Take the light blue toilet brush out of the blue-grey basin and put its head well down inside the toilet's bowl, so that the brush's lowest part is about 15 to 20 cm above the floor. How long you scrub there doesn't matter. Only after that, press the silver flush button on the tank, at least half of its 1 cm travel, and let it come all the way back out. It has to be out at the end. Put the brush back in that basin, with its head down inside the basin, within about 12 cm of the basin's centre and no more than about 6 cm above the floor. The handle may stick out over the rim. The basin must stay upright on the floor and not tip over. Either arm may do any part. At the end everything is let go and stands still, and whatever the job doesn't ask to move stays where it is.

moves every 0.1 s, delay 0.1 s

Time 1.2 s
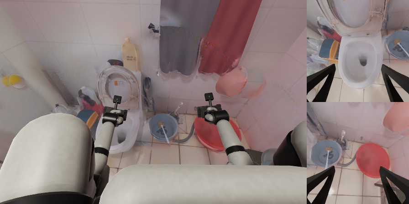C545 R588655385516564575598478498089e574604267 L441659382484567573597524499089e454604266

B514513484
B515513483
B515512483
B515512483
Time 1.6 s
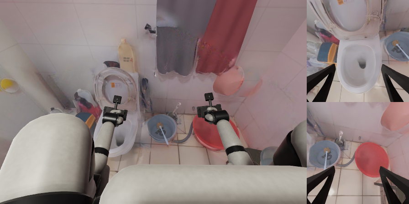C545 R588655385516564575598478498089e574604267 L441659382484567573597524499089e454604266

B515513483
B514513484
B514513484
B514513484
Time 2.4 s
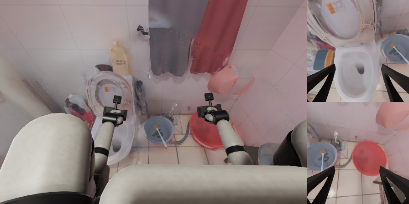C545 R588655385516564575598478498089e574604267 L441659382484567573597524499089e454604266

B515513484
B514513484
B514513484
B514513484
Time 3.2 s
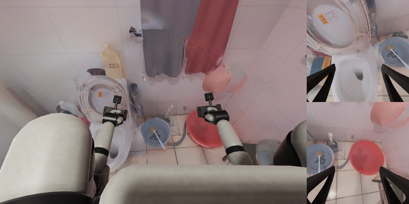C545 R588655385516564575598478498089e574604267 L441659382484567573597524499089e454604266

B514513484
B514513484
B514513484
B514513484
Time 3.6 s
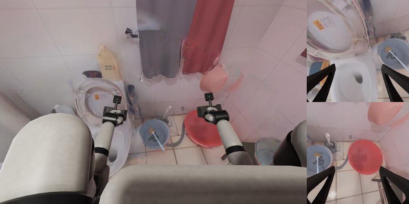C545 R588655385516564575598478498089e574604267 L441659382484567573597524499089e454604266

B515513483
B515513483
B515513483
B514513483
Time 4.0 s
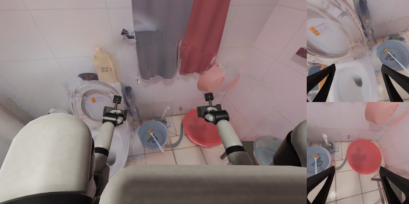C545 R588655385516564575598478498089e574604267 L441659382484567573597524499089e454604266

B514513484
B514513484
B514513484
B514513484
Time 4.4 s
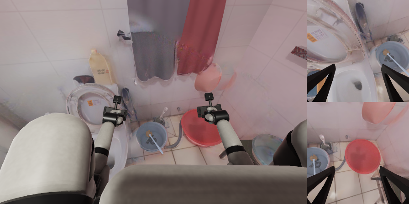C545 R588655385516564575598478498089e574604267 L441659382484567573597524499089e454604266

B514513483
B514513483
B514513483
B514513483
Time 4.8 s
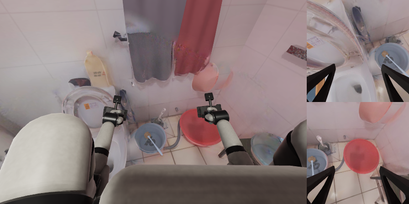C545 R588655385516564575598478498089e574604267 L441659382484567573597524499089e454604266

B514513484
B515513484
B515513484
B515513484
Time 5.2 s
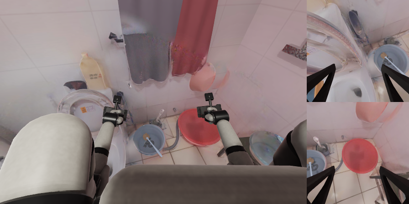C545 R588655385516564575598478498089e574604267 L441659382484567573597524499089e454604266

B514513483
B514513483
B514513483
B514513484
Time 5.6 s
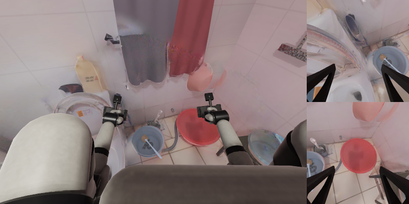C545 R588655385516564575598478498089e574604267 L441659382484567573597524499089e454604266

B514513484
B514513484
B514513484
B514513483
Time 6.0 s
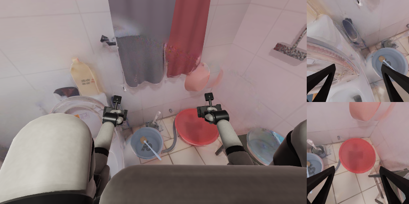C545 R588655385516564575598478498089e574604267 L441659382484567573597524499089e454604266

B514513483
B514513483
B514513483
B514513484
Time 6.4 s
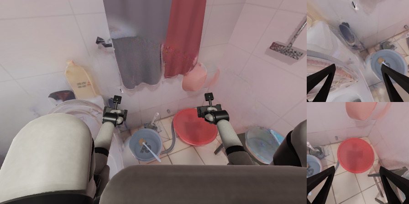C545 R588655385516564575598478498089e574604267 L441659382484567573597524499089e454604266

B514513484
B514513484
B514513483
B514513483
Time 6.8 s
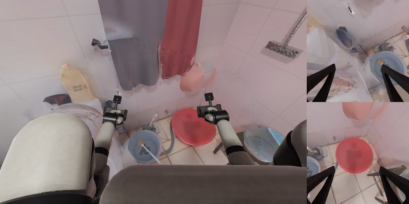C545 R588655385516564575598478498089e574604267 L441659382484567573597524499089e454604266

B514513483
B514513483
B514513484
B514513484
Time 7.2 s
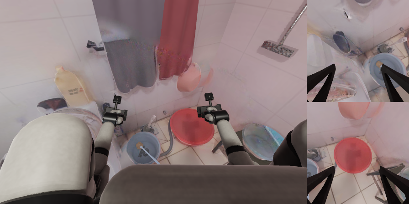C545 R588655385516564575598478498089e574604267 L441659382484567573597524499089e454604266

B514513484
B514513483
B514513483
B514513483
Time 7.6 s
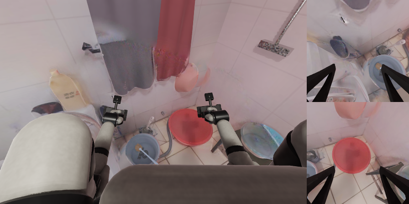C545 R588655385516564575598478498089e574604267 L441659382484567573597524499089e454604266

B514513484
B514513484
B514513484
B514513484
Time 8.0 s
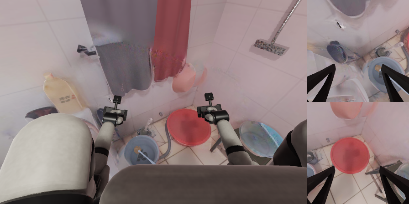C545 R588655385516564575598478498089e574604267 L441659382484567573597524499089e454604266

B514513483
B514513483
B514513483
B514513483
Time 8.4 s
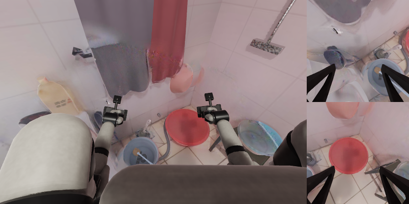C545 R588655385516564575598478498089e574604267 L441659382484567573597524499089e454604266

B514513484
B514513484
B514513484
B514513483
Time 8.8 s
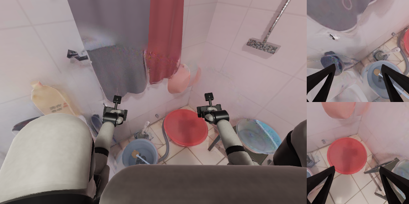C545 R588655385516564575598478498089e574604267 L441659382484567573597524499089e454604266

B510510488
B506506493
hold
hold
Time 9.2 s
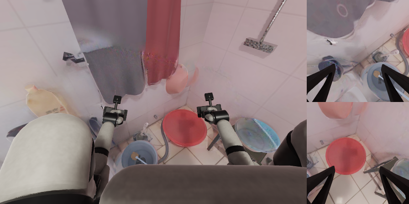C545 R588655385516564575598478498089e574604267 L441659382484567573597524499089e454604266

hold
hold
R494512493499498502467
R488524486498496504467 L500500500501500500500
R489521488498497503480
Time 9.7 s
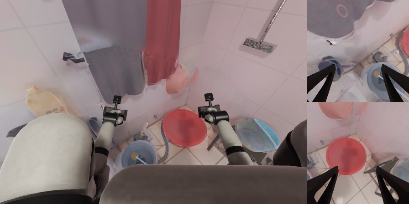C545 R587656384514564576598479499066e574604267 L441659382484567573597524499089e454604266

R488524486497497503500
R486526486498496504500 L500501500501500500500
R482531483498495505500 Le507504497
R488526484497496504500 Le508504497
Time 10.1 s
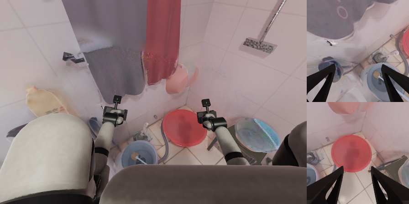C545 R582665380508566575599484504054e573606263 L442659383484566574597525499089e454604266

R488524485498496504500 L500501499502500499500
R487523487499496504500 L499499501
R482530482497495505500 L498500501
R486525484497496504500
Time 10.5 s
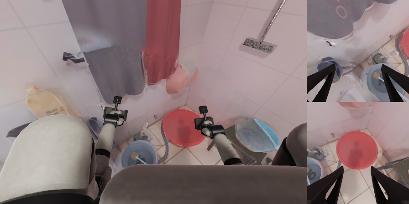C545 R578674374501568573599489509054e573607261 L442659382484565574597524499089e456605265

R487523486498497504500 L499499501502500500500
R486524487499496504500
R482530482497495505500 L500502499
R486522486498496504500 L500502499501500500500
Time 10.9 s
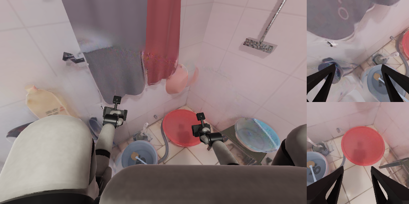C545 R573684368494570571599494514054e572607259 L441659383484564575597524500089e456605265

R486521487498496503500 Le507503498
R484524486498496504500 L499501500502500500500e507503498
R480530483498495505500
R486519490499496503500
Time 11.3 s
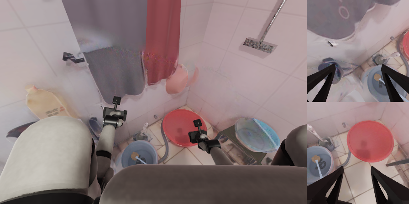C545 R568694362487572569598499519054e570608259 L441659383484563576597525500089e458606264

R487519489498496503500
R485521490499495504500 L500500501502500500500
R482529484498495505500
R488520487498497503500 L500502499
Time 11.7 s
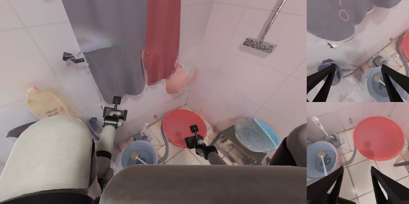C545 R562703357480572566597504525054e568607262 L442659383485561578597524500089e458606264

R489517490498497503500 L498502498501499500500
R487519493500496504500 L498501499
R483527487498496505500 L499501500502500501500
R481516491498497505500
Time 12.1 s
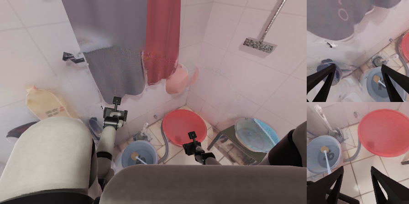C545 R560713350475574563595509528054e564606270 L442659383485561578597524501089e458607264

R481518494500496505500
R484525489499495504500
R485534482498495504500 L499501501502500500500
R489527483498497503500 L499504499
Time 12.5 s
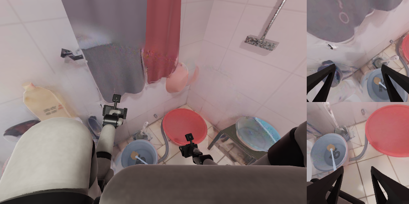C545 R553714348467572561593515533054e563605271 L442653384484559580597524501089e458607263

R487527483498497503500 L499504497
R485529484498495504500 L499498499501500500500
R482533483498495505500 L499493503503500500500e500528497
R487526486498497504500 Le502520498
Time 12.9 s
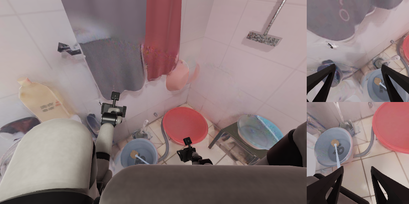C545 R548717342461572557591520537054e562606270 L441647383484558580597525502089e457607261

R487527484498496504500 L500502499
R486528485498496504500 L502499499501500500500
R482532484498495505500 L502495501
R486525487498497504500
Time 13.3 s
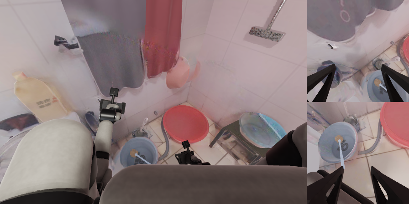C545 R544719337455572553588525541054e560606269 L441641384484557581597524502089e457607261

R485526486498496504500 L499500500502500500500
R482527487498495505500 L498496500
R477532486498495506500 L499496500
R486524490499497504500
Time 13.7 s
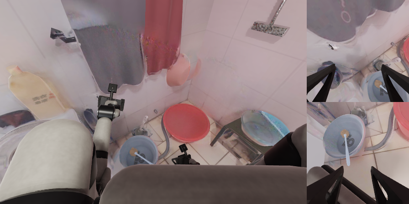C545 R538722330448571547584532545054e558607267 L441634383484556581597524503089e456607261

R484524491499497504500 L501498501502500500500
R481526491499495505500 L500493501
R478529492499494506500 L500493501503500500500
R483523493499496504500 L499499500
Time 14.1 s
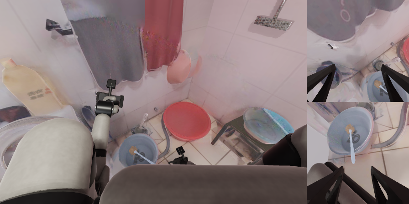C545 R532722326442569542579537548054e555608266 L441626383484554582597524503089e455606261

R485521495499497504500 L500502499
R487517496499497504500 L500498499
R487516496499497503500 L500491501
R488513497499497503500 L501495500
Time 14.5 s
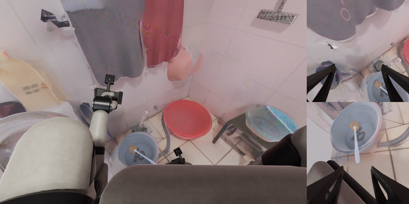C545 R527722324437567539576542550054e554608266 L441619384484554583597524503089e454606262

R489511497499497503500
R491510497499498502500 L500498500
R492509496 L500496500
R491508496499498502500 L500497500501500500500
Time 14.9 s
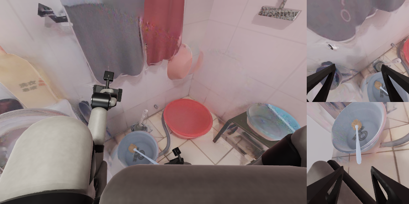C545 R525721323435566538574543552054e553608266 L441615383484554583597524503089e454605263

R491507496499498502500
R492508495498498502500
R493506496
R494504497
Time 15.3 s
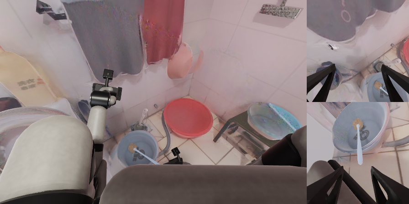C545 R523721323433565536572545553054e553608266 L441613383484553583597524503089e453605264

R496502498
R497502497
hold
hold
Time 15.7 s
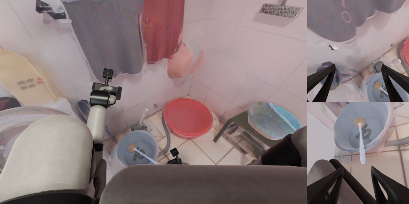C545 R521721322432565535571546553054e552608266 L441612384484553583597524504089e453605264

hold
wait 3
R496509503498501502500 L500502500
R492517505496502504500 L500504500
R487524508494504504500 L500506500
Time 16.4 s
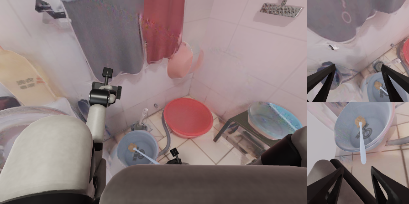C545 R520721321431565533571548552054e552608267 L441610383484553583597524504089e453604265

R491520509497503504500 L501509499
R489521508496503504500 L501509500
R494518505497502504500 L500506500
R491520506497502503500 L500506500
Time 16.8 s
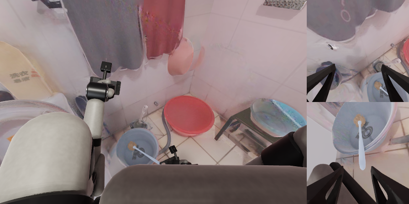C545 R517719324430563532570555546054e550607269 L441602383484553583597524504089e452603267

R493515505498501503500 L500506500
R491517506497502503500 L501506500
R491518506497502503500 L500506500
R489518507498502503500 L501505500
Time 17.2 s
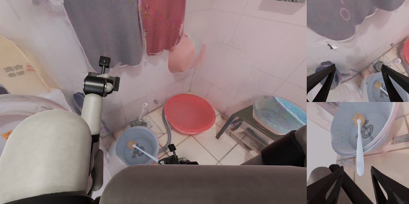C545 R514718326428562531569559543054e550606271 L441596383484553583597524504089e451601270

R489516505 L501507500
R491513503 L501506499
R493511503 L500505499
R494509503 L500504500
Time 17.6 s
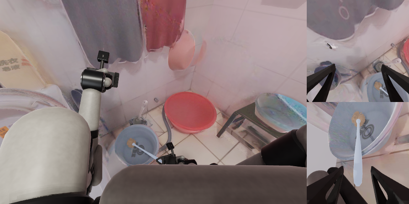C545 R511716328427561531568561541054e548605272 L441591383484553583597524504089e450600272

R495508503 L500504500e493506501
R495508503 L500504500e493505500
R494508503 L497504499
R495507503 L498505499
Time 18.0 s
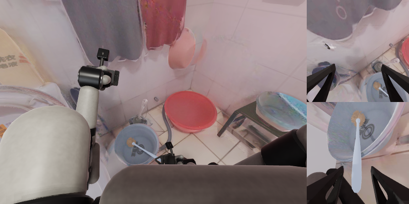C545 R509716329426560531568562541054e548605272 L442589383485553584597523502089e448598273

R497504502500501500460 L499505499
R499503501500501499460 L499502499
R500502501500500499460
R501500503501500499480e495502496
